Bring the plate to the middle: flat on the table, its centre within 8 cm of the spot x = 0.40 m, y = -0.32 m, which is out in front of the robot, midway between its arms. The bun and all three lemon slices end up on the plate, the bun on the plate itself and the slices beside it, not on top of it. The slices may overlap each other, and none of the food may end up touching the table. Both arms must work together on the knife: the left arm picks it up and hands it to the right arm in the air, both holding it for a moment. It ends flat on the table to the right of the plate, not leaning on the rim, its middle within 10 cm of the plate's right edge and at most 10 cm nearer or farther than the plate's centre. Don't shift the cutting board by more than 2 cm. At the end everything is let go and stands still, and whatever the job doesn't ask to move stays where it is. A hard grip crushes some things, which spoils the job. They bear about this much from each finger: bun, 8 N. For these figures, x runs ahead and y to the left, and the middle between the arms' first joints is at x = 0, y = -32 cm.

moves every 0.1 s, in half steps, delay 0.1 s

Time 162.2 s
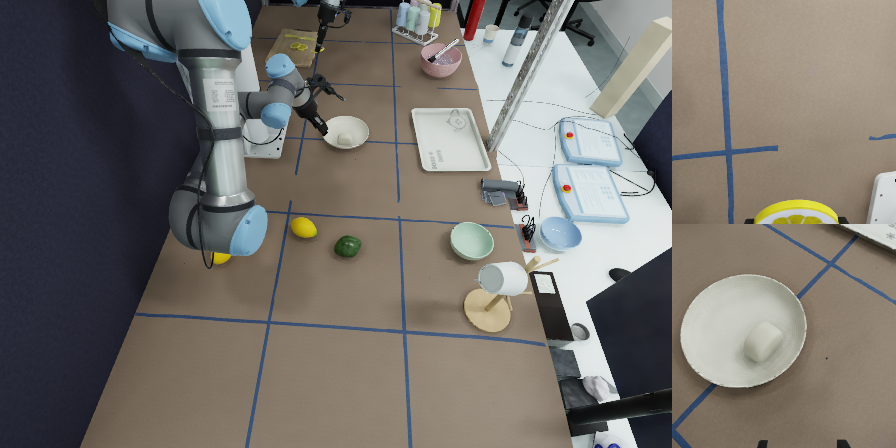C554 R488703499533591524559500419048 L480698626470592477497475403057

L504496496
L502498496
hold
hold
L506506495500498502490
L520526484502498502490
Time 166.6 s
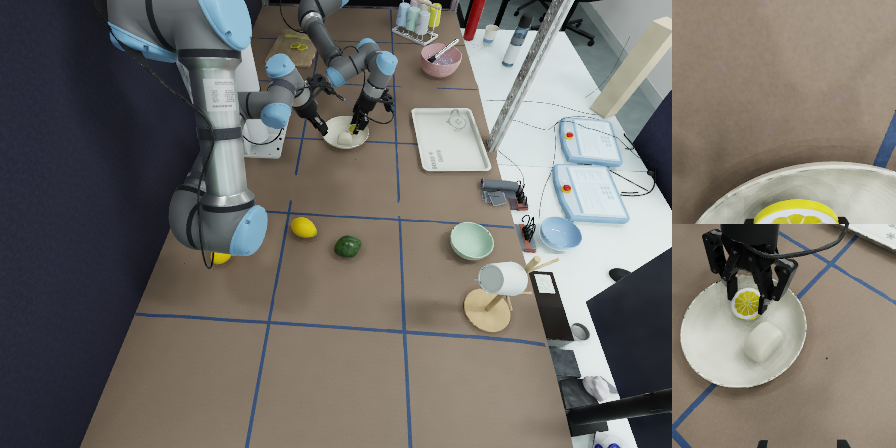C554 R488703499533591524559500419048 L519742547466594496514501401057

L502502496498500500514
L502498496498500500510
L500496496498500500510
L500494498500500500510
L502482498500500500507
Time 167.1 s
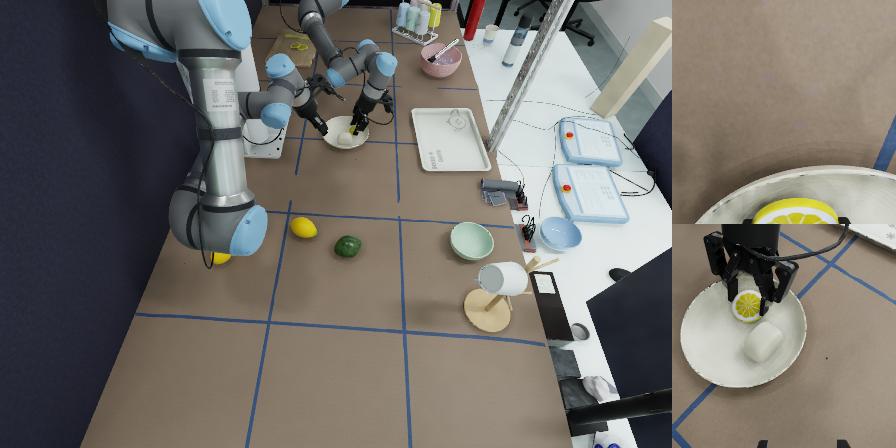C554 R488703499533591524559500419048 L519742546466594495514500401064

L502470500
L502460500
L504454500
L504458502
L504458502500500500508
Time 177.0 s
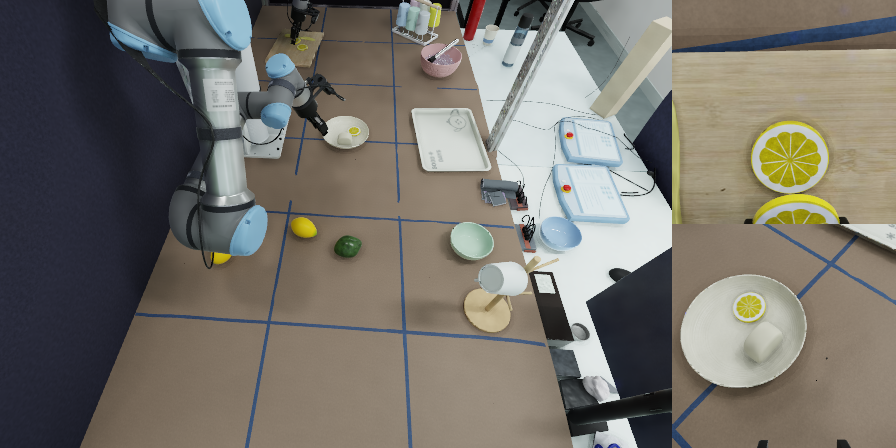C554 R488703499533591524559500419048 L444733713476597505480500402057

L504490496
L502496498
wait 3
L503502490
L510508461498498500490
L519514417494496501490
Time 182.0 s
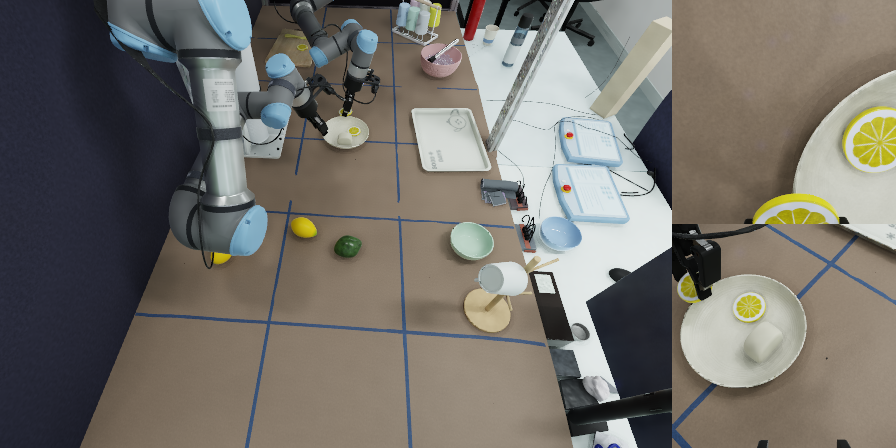C554 R488703499533591524559500419048 L511734559476597499492497400057

L504498413508498499490
L500498450
L499500476
L497500488
L498502496
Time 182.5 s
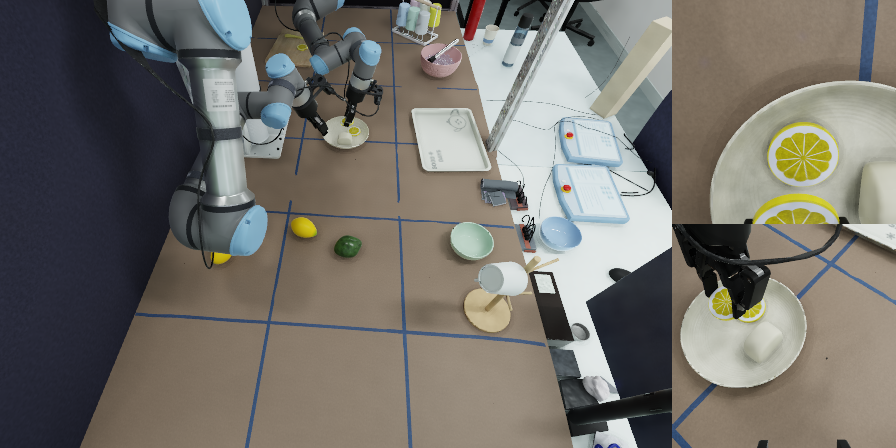C554 R488703499533591524559500419048 L512733549476597502493500400057

hold
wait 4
L498508500
L498514500
L498526500
L498536500
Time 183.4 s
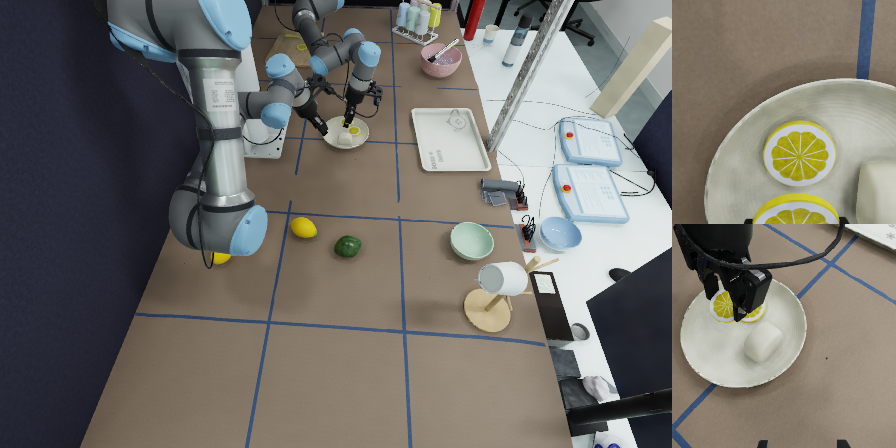C554 R488703499533591524559500419048 L511735548476597502493500400057

L498542500
L500544500
L500536500
L500530500
L500524500
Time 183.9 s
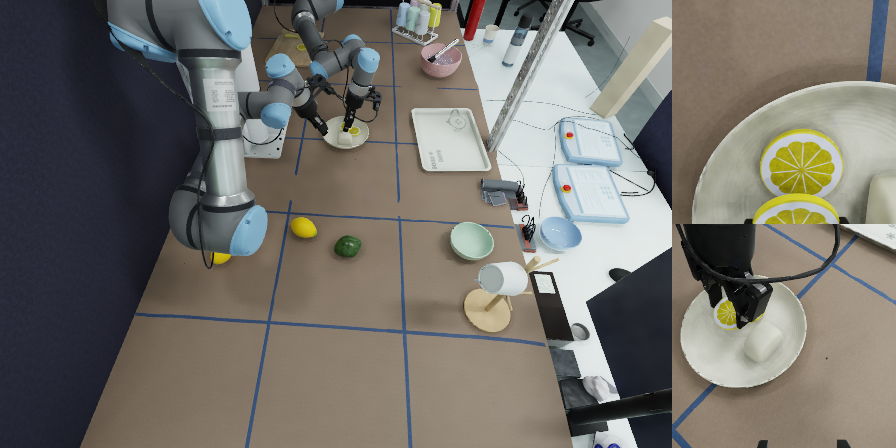C554 R488703499533591524559500419048 L511740548476597502493500400057

L500516500
L500510500
L500504500500500500514
L500500500500500500509
L502498500500500500509
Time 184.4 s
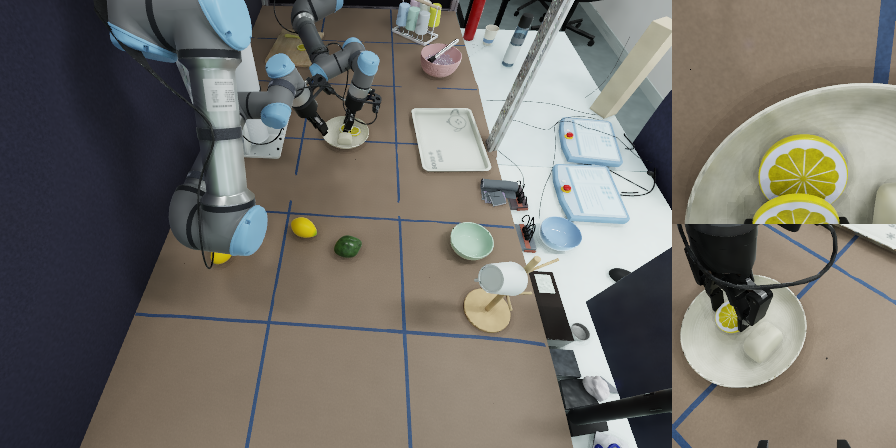C554 R488703499533591524559500419048 L511742548476597502493500400057

L502494500500500500509
L502482500500500500507
L502472500
L502460500
L502452500
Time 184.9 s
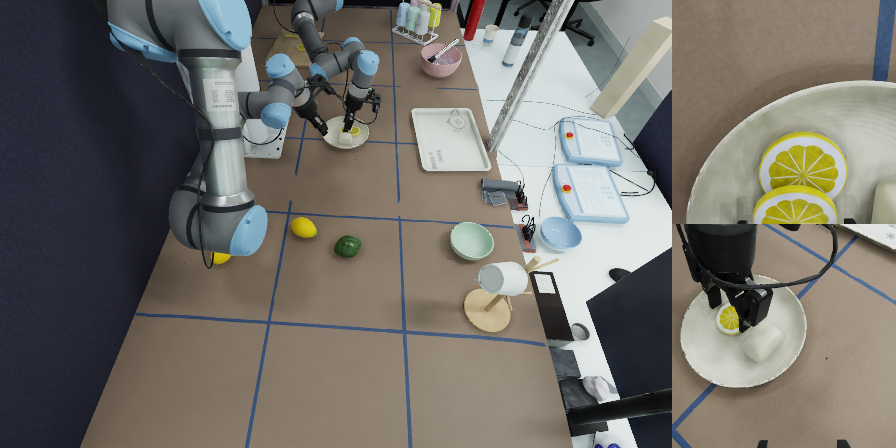C554 R488703499533591524559500419048 L510741548476597502493501400066

L504456502
L502456502498500500508
L502458502498500500508
L502468502500500500508
L504476502500500500508
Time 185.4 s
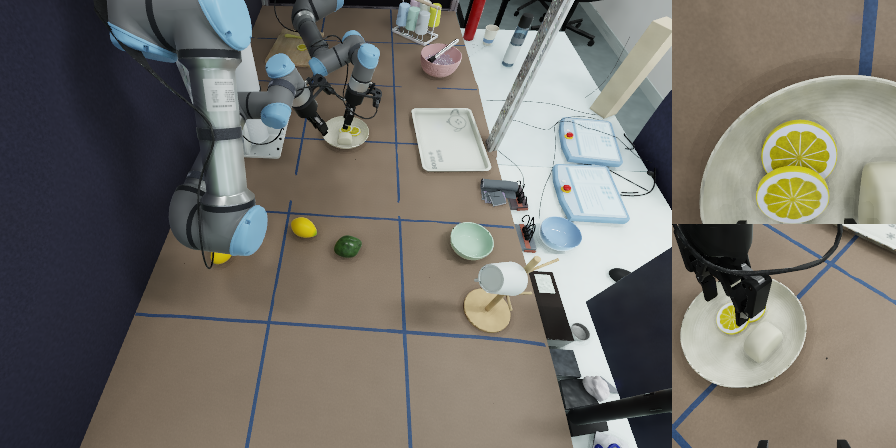C554 R488703499533591524559500419048 L510735548476597502493500400069

L504486502
L504490502
L504492500
L504492500
L504494500
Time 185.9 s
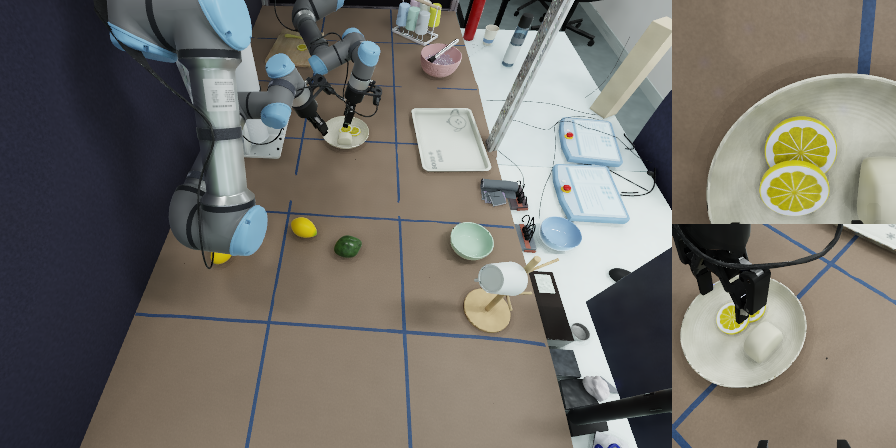C554 R488703499533591524559500419048 L510733549476597502493500400074

L502496498
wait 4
L501502508
L504508532498500500500
L506514568496502498500
L509520614492502497500
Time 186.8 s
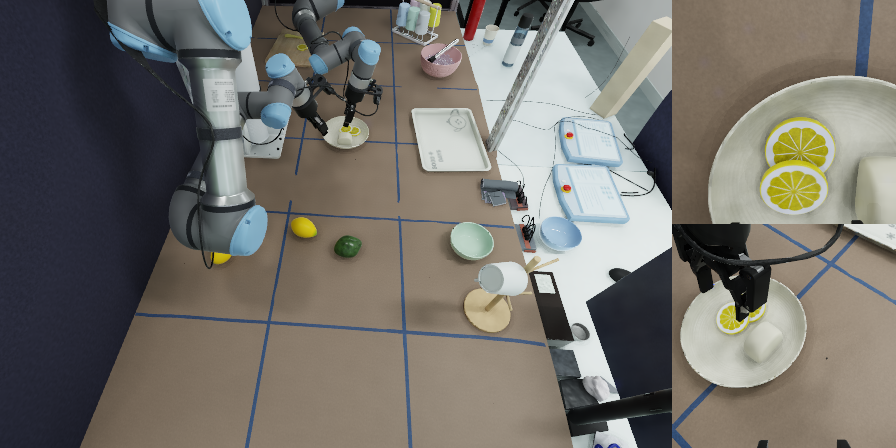C554 R488703499533591524559500419048 L511733549476597502493500400074

L508520656489502495500
L504516697487502493500
L496504730485502494500
L485486753483502492500
L485482701487502493500
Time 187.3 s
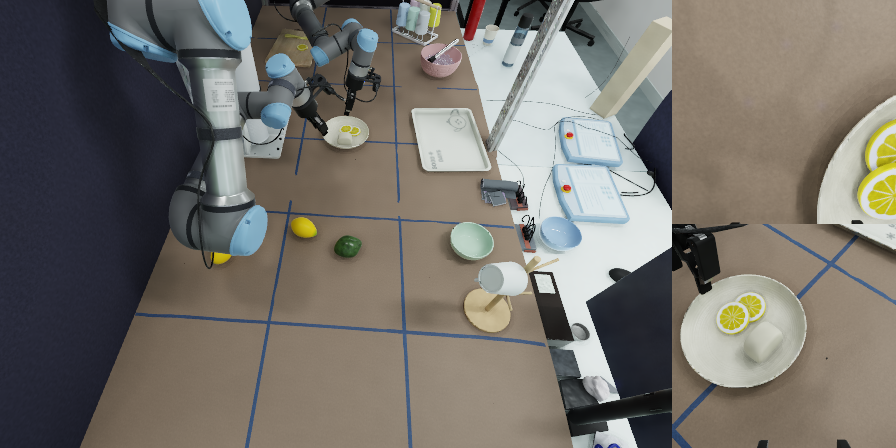C554 R488703499533591524559500419048 L512735577479598495492494401074

L471466707485504494500
L460446710485504492500
L443426724483504492500
L429404727483504490500
L441418674487504491500
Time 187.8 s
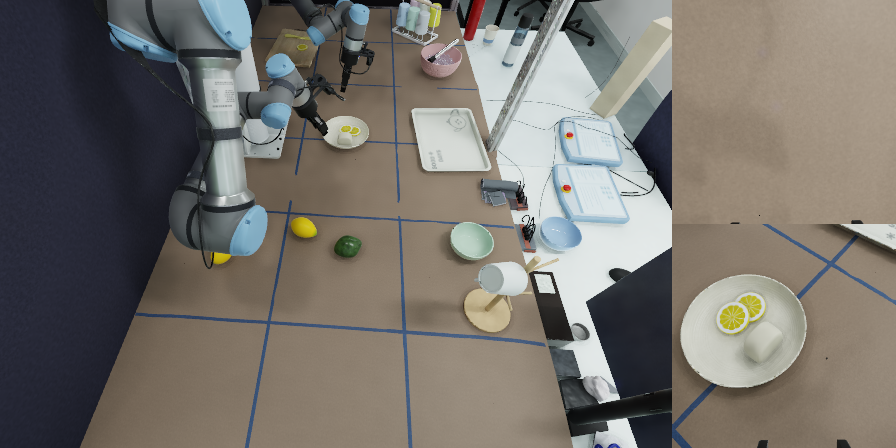C554 R488703499533591524559500419048 L507729606482598489490487401074

L434408661487504491500
L430402643487504491500
L427394633487504493500
L427394619487504493500
L434404596489504493500
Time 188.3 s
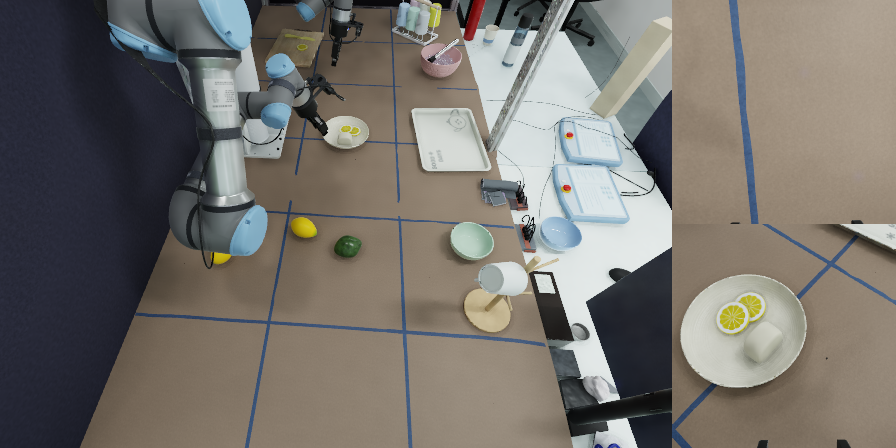C554 R488703499533591524559500419048 L496714633486597481487479403074

L449426568493502495500
L467450544
L479472525
L489486513
L495494507
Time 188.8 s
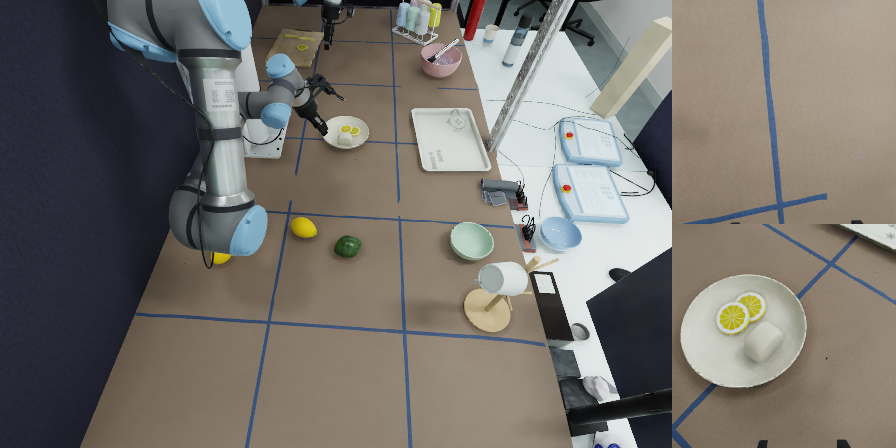C554 R488703499533591524559500419048 L490705641488597478486477404074

L496496504
hold
hold
L493510509
L477538527504500502500
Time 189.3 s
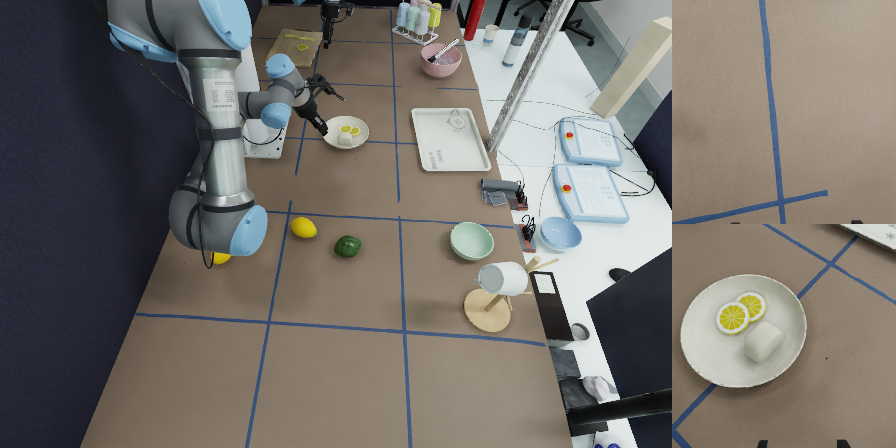C554 R488703499533591524559500419048 L490704642489597478486477404074

L452576558508500503500
L421616598515500504500
L387646642521502506500
L362658685525502503500
L385622656521502504500
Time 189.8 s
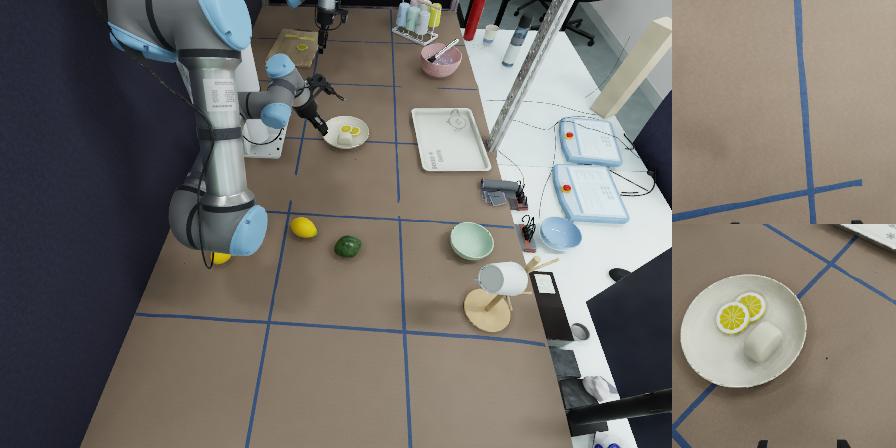C554 R488703499533591524559500419048 L480719654487598485486483403074

L376610683520504502500
L375590708520504500500
L401566670516504500500
L401550692516504498500
L412528699516506498500
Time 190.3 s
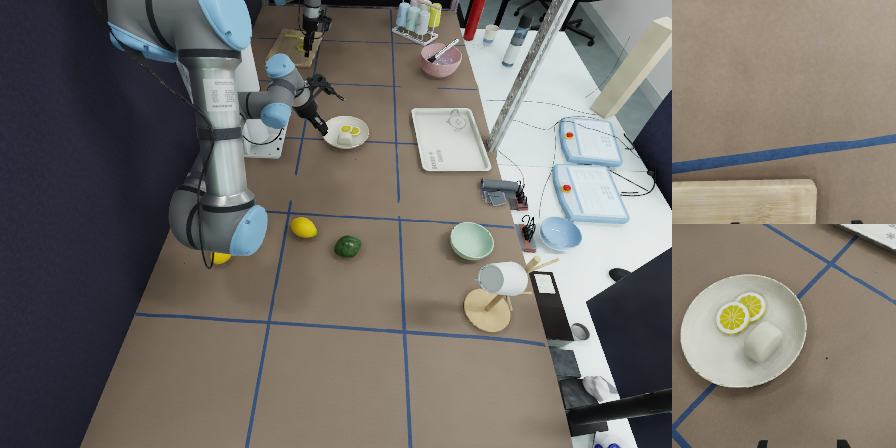C554 R488703499533591524559500419048 L463733679486599494484492402074

L423512704514506496500
L439496690512506497500
L459490650510504497500
L475490601506504499500
L487492560
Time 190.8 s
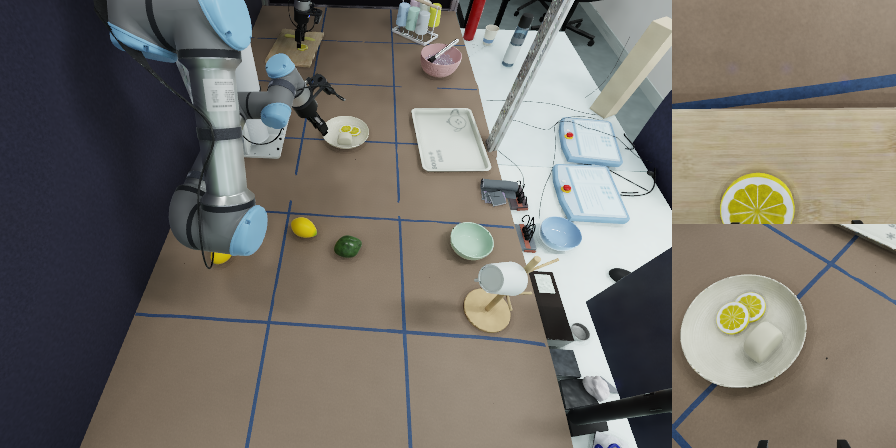C554 R488703499533591524559500419048 L452735708488599501481499402074

L493496531
L496498517
L499500508
L498502504
hold
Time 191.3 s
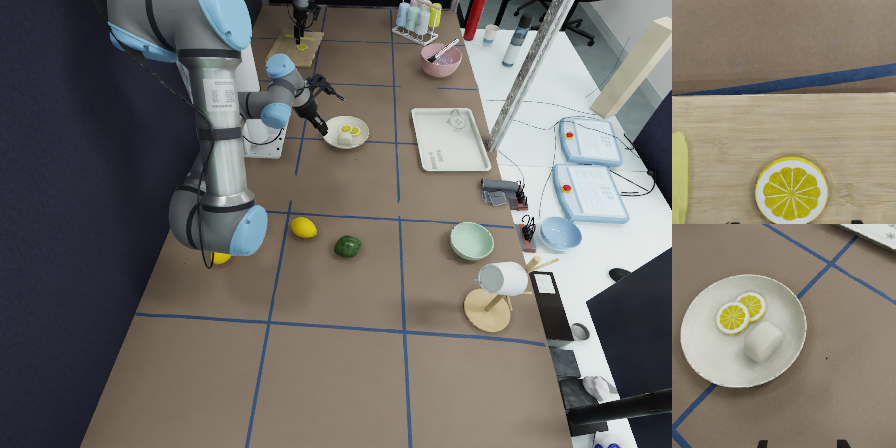C554 R488703499533591524559500419048 L451734712488599502480500402074

hold
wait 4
L506510497
L512520497
L518528496
L518526498
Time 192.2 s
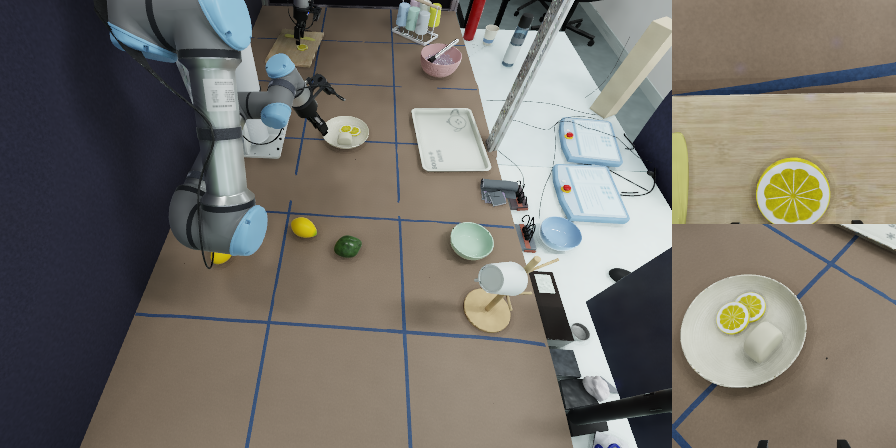C554 R488703499533591524559500419048 L452736712487599502480500402074

L514528498
L508528499
L504530500
L502526500
L502522500
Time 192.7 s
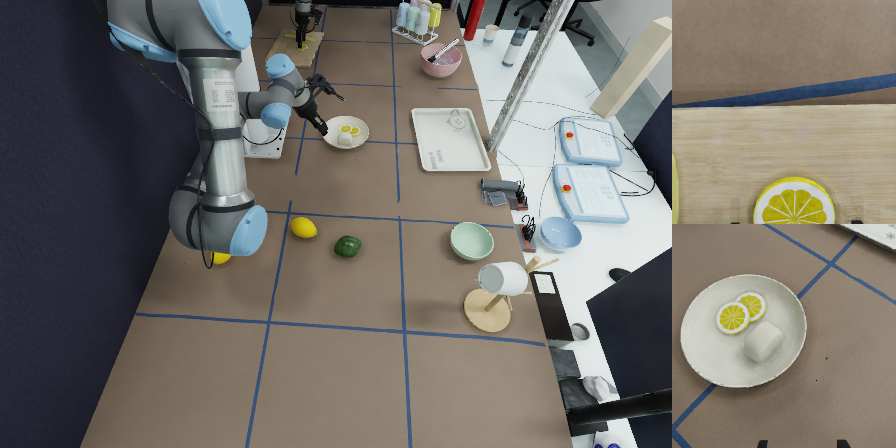C554 R488703499533591524559500419048 L453739712487599502480500402074

L502516500
L502510500
L502506500500500498471
L500502500500500498471
L500502500500500498471
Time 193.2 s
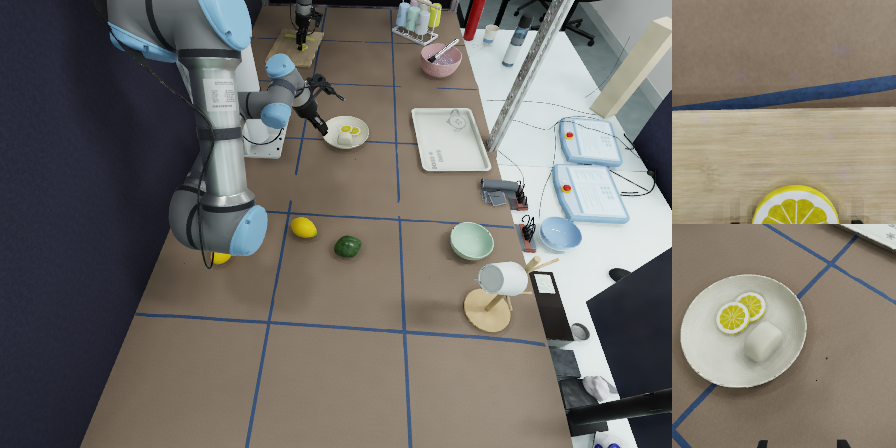C554 R488703499533591524559500419048 L453742712488599502480500402074

hold
L500500502500500500482
L500498504500500500489
L500486504500500500489
L500474504500500500489
L500464502
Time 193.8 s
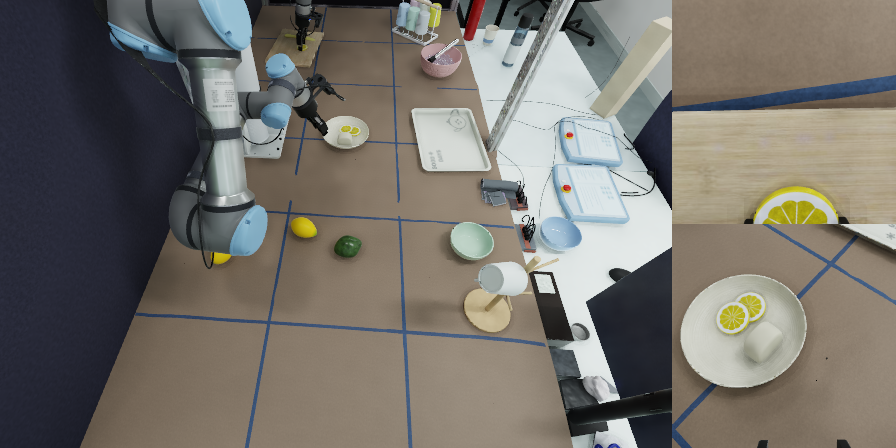C554 R488703499533591524559500419048 L453742712488599502480500402057

L500458500
L500454500
L500464502
L500474502
L500486502
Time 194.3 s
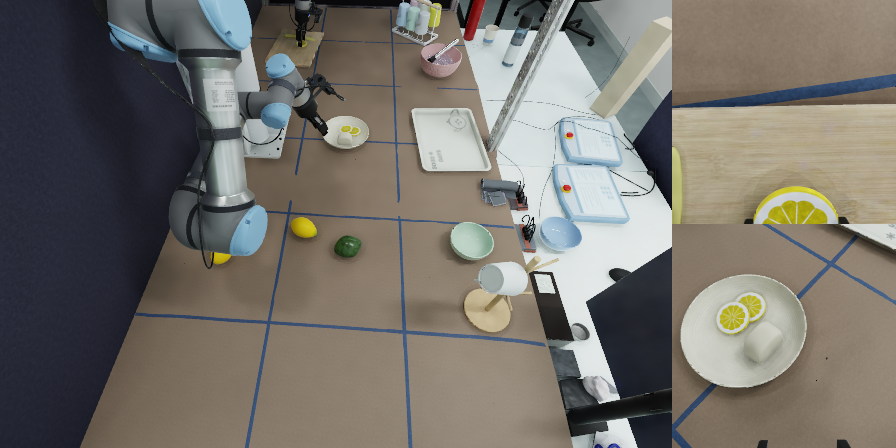C554 R488703499533591524559500419048 L453736711488599502480499402057

L500492502
L500496502
hold
hold
hold
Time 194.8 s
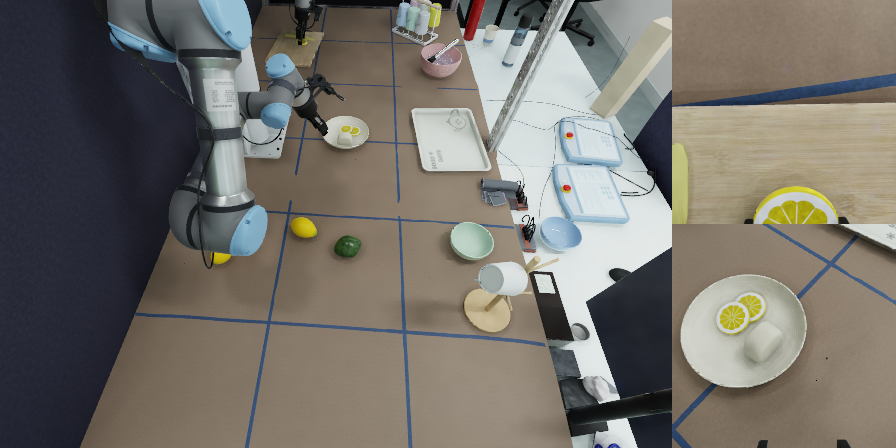C554 R488703499533591524559500419048 L453735712488599502480500402057

hold
L503506488
L513512454498498500490
L527518402496498500490
L550516341490498501490
L578504286486498500490
L607480242482498500490
L593476290486500500490
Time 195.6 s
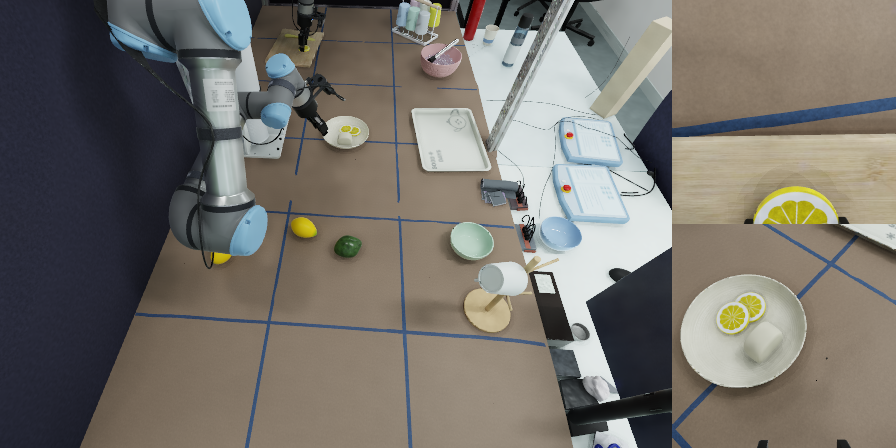C554 R488703499533591524559500419048 L460737692488599498481496402057

L613446276484500498490
L629412272481500496490
L604422319486500498490
L615392312483502496490
L616370320483502496490
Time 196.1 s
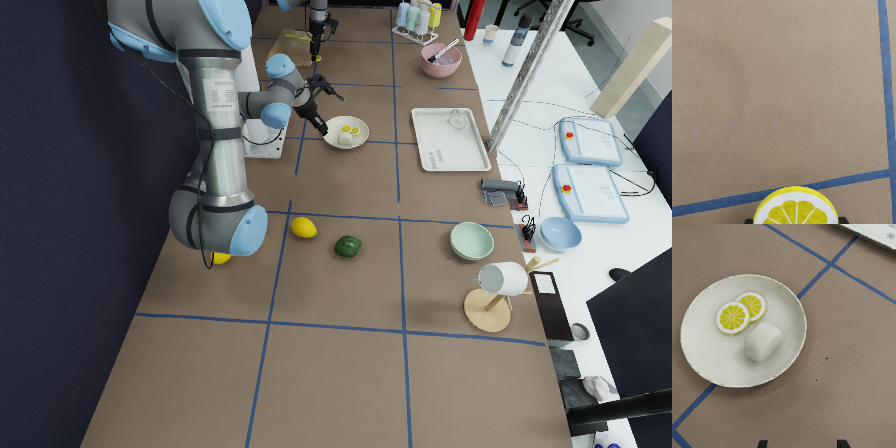C554 R488703499533591524559500419048 L475729662489599491481489402057

L617352326481502494490
L605352347483502494490
L581376384485502494490
L554414425489502495490
L531446456494502497490
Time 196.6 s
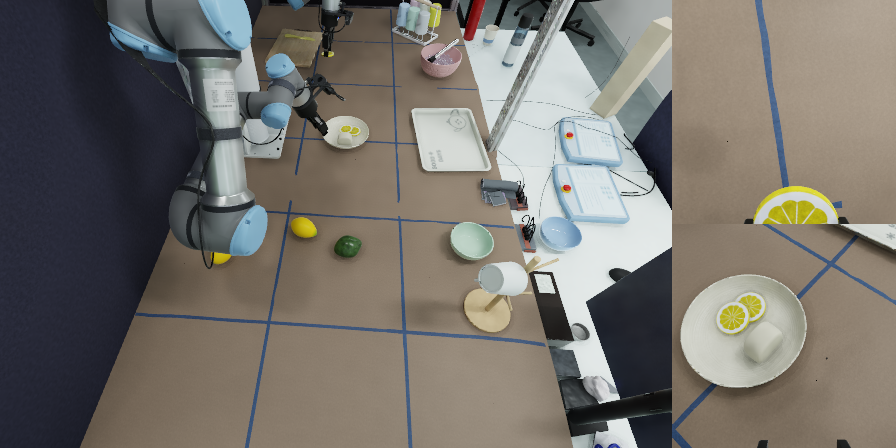C554 R488703499533591524559500419048 L491710639491598483480481404057

L515472476
L507486487
L503492492
L502496496
L502498496
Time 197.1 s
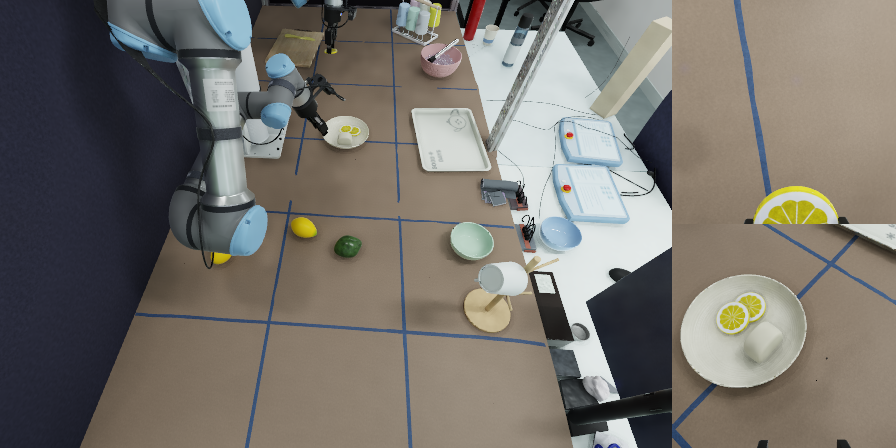C554 R488703499533591524559500419048 L494705635492598481479480404057

hold
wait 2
L504506496
L514524478502500502490
L527550453506500501490
L543580417508498503490
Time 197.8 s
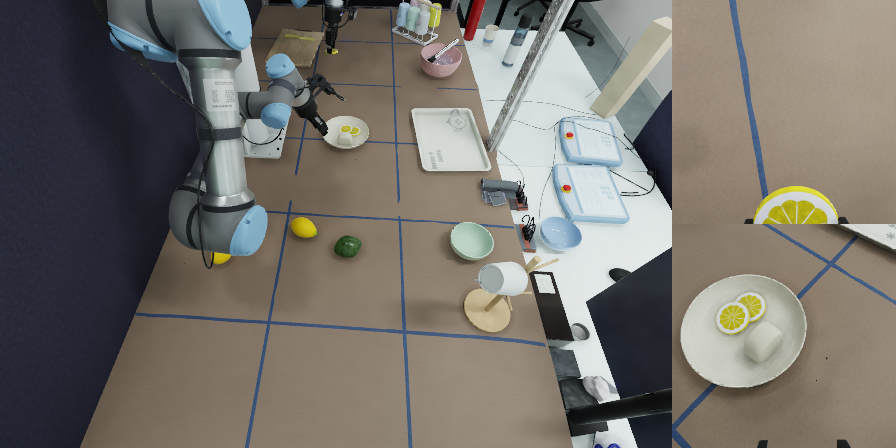C554 R488703499533591524559500419048 L495706633492598481479480404057

L554604375513498505490
L560622334515498504490
L559628292519498506490
L543598328515500504490
L534592303517500504490
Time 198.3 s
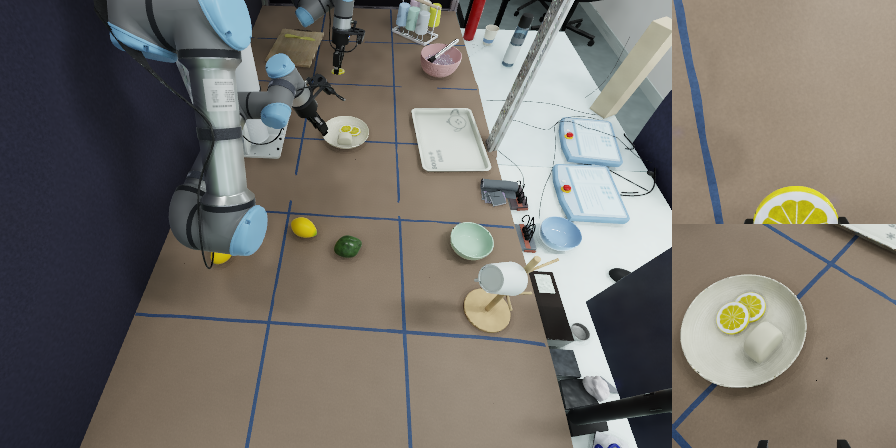C554 R488703499533591524559500419048 L503721614490599487480485403057

L521580278516500502490
L511572247518500502490
L503552294514500502490
L492538288514502502490
L482522291514502502490
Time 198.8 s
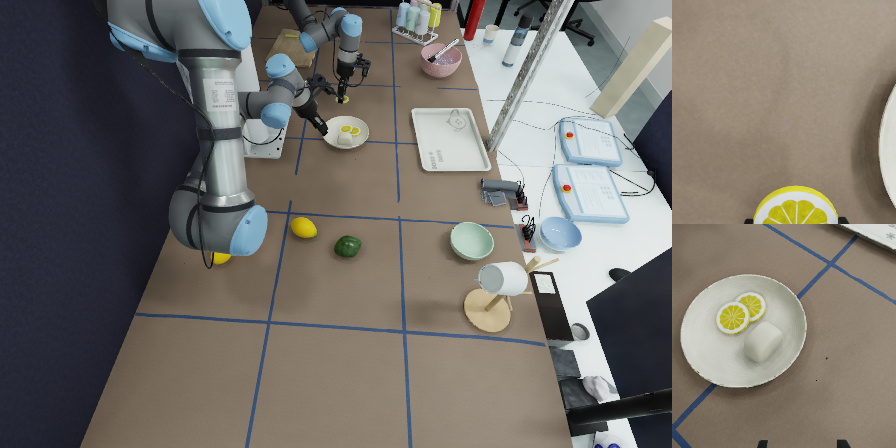C554 R488703499533591524559500419048 L507733579489599496480494402057

L474510294512502503490
L470502310512502501490
L473496352510502501490
L479496402506500501490
L485498443
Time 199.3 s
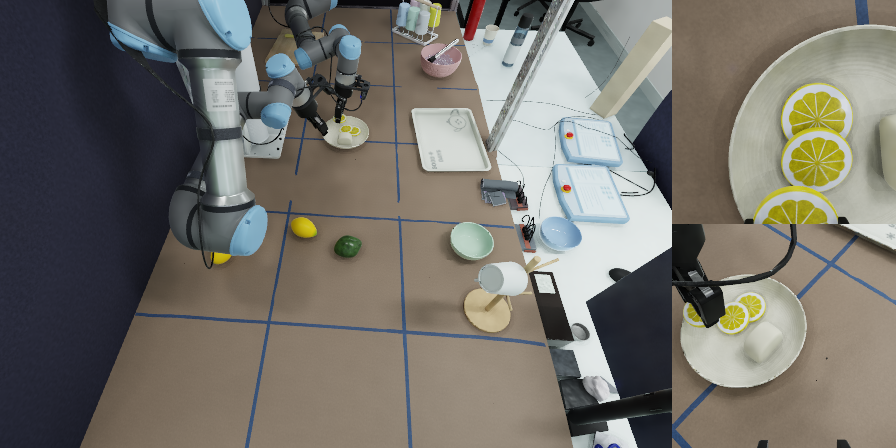C554 R488703499533591524559500419048 L503734552488599502479499402057

L491500471
L494502487
L495502494
hold
hold
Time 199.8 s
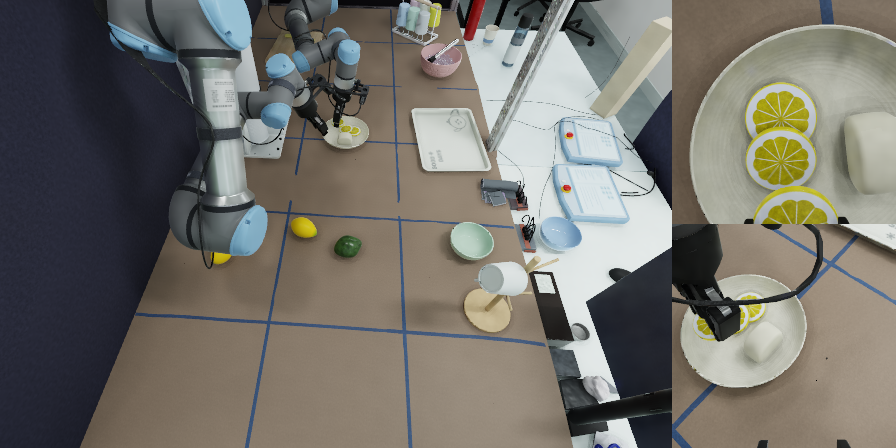C554 R488703499533591524559500419048 L502733548488599502479500402057

hold
hold
hold
hold
hold
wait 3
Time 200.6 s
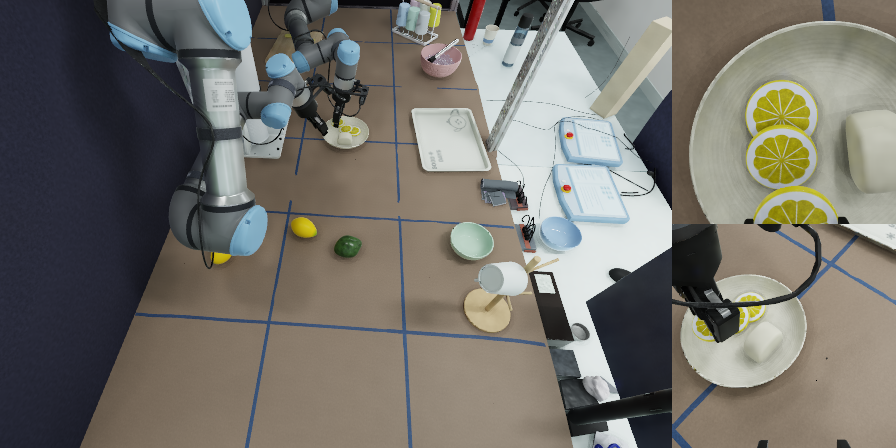C554 R488703499533591524559500419048 L502734548488599502479500402057

hold
L502500500
L502502500
L502514500
L502524502
L502534502
L500538502
L498538500
L496532500
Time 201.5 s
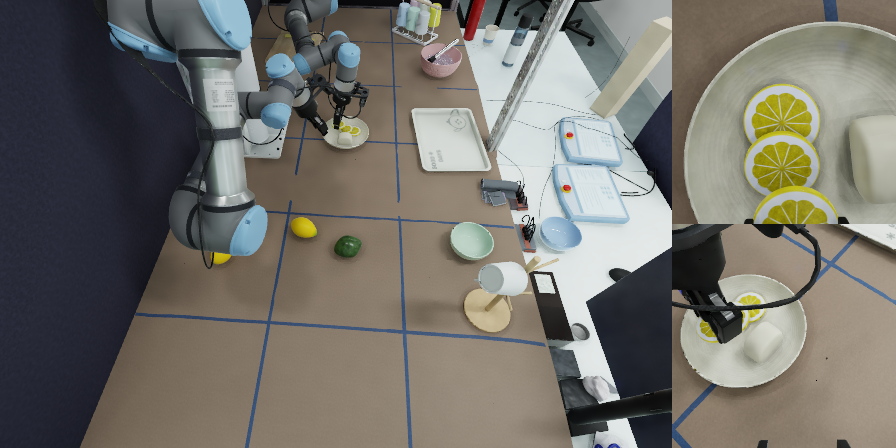C554 R488703499533591524559500419048 L503737548488599502479500402057

L496528500
L496520500
L496512500
L496508500502500500514
L498504500502500500510
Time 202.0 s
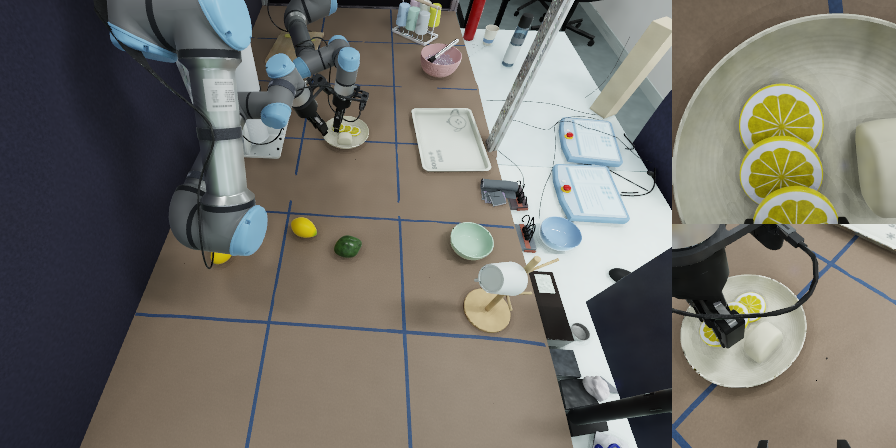C554 R488703499533591524559500419048 L503740548488599502479500402057

L498500500500500500510
L498496500500500500510
L498482498500500500507
L500470498
L500460500
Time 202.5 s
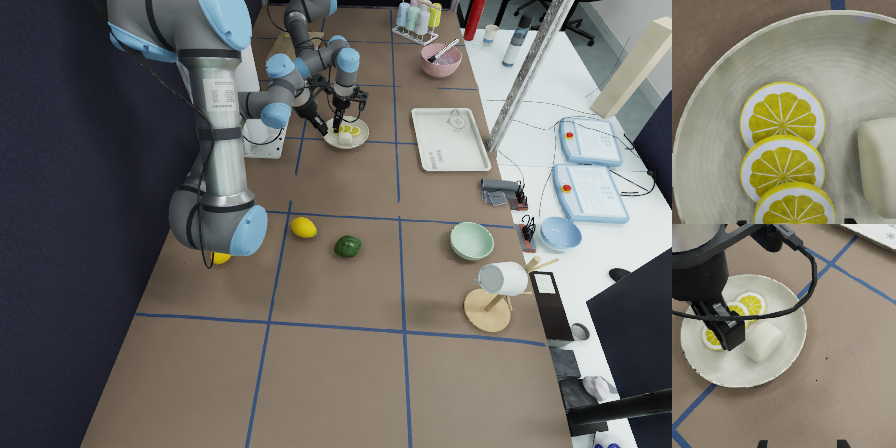C554 R488703499533591524559500419048 L502740548488599503479500402066

L500462500
L502458500500500500476
L504456500500500500476
L504464500498500500476
L504474500
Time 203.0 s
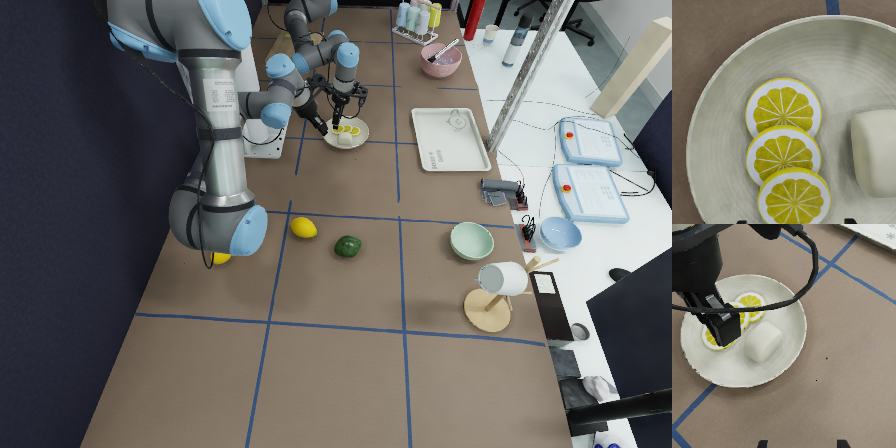C554 R488703499533591524559500419048 L502735548488599503479501402056

L504482500498500500486
L502490500
L502494500
L502494502
L504496502
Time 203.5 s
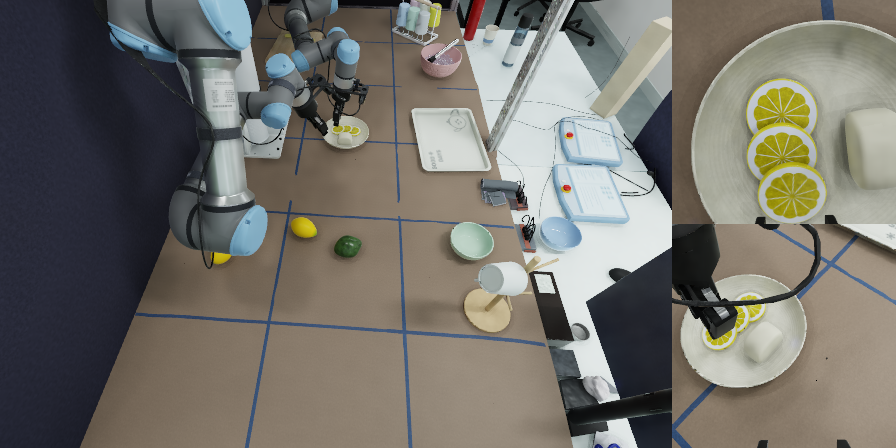C554 R488703499533591524559500419048 L502733548488599503479500402043

L502496502
hold
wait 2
L501504508
L501506530
L502510568498502500500
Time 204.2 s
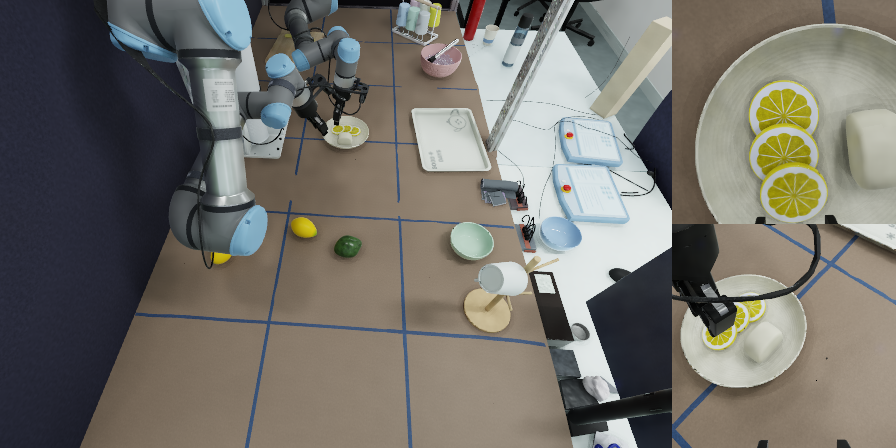C554 R488703499533591524559500419048 L502732549488599502480500402043

L501512611494502503500
L496510657492502503500
L490504698491502505500
L480490732489500505500
L467470755487500506500
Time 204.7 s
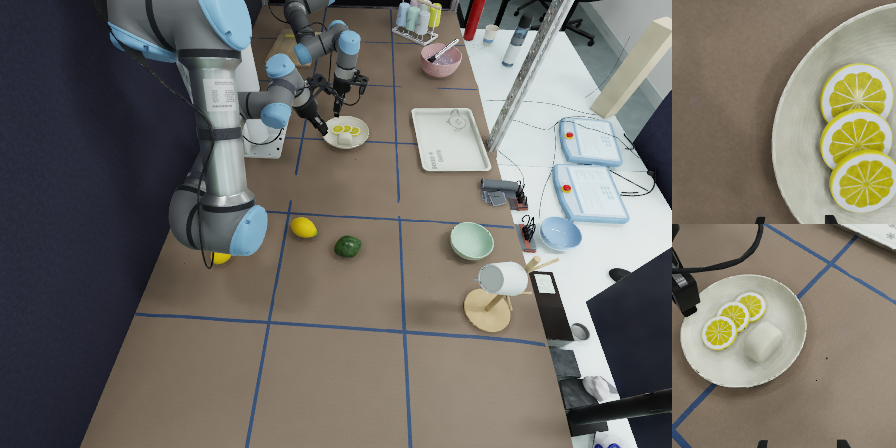C554 R488703499533591524559500419048 L502734567486599500479497402043

L471470701490500503500
L459450706488502503500
L445430708488502503500
L430406719487502506500
L417384721485502506500
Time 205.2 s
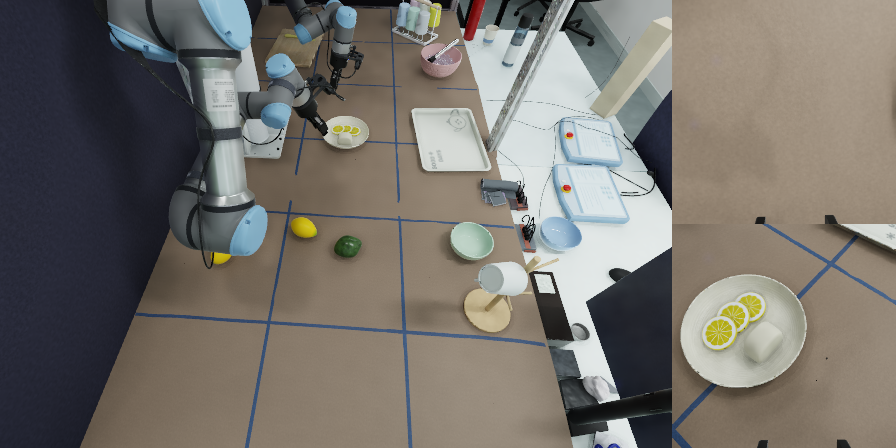C554 R488703499533591524559500419048 L496727604484598494479490403043

L430404667489502505500
L425394652488502503500
L423388634488504503500
L418382624488504503500
L420382608490504503500
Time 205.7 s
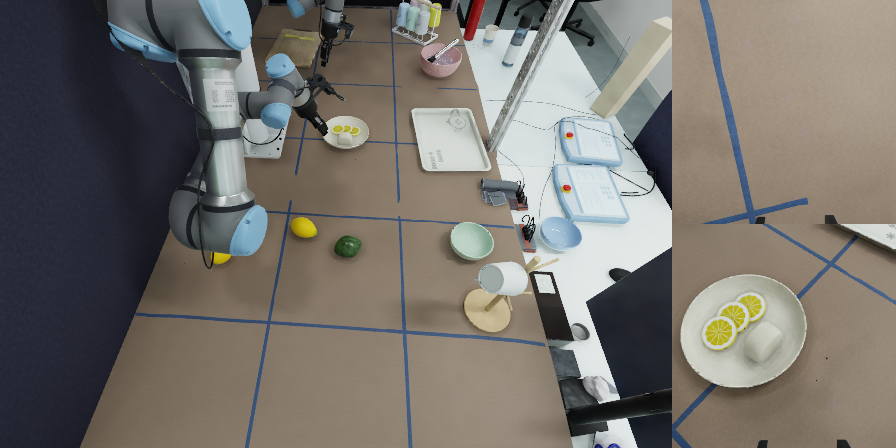C554 R488703499533591524559500419048 L485711630481597488478483404043

L429396587490502501500
L445420561494502501500
L464446536
L478468521
L489484509
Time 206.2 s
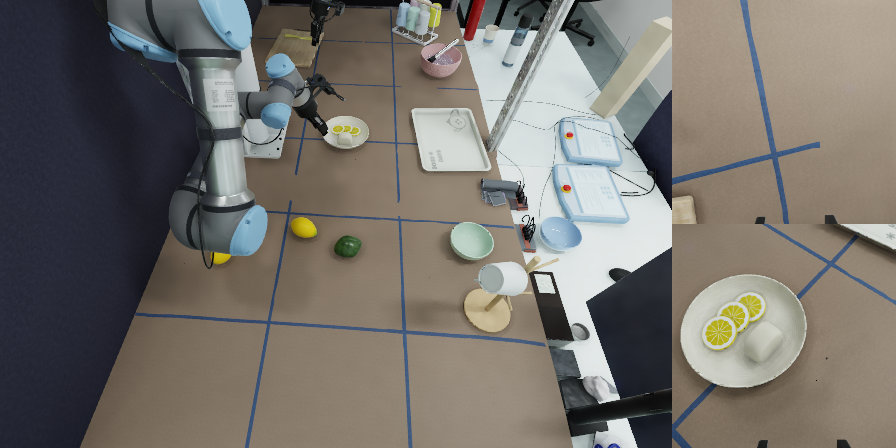C554 R488703499533591524559500419048 L476698641480597484477480405043

L494492505
hold
hold
hold
hold
